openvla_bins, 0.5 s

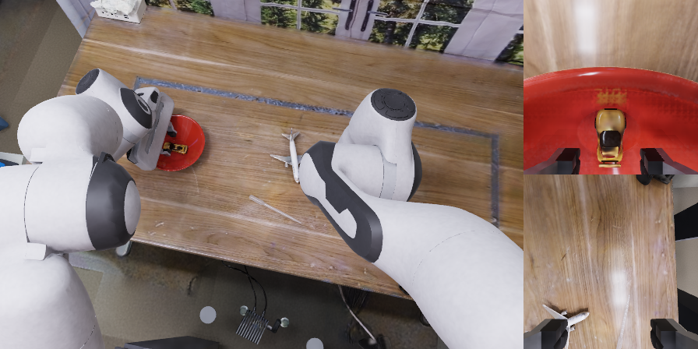R 171 7 862, -10 40 91, -29 86 -41, 59. L -246 -85 1075, 42 39 82, 19 -92 34, 43. Camera 1022, 0 -35 -94

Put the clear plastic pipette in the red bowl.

128 128 128 128 128 128 196 148 128 88 131 120 139 137
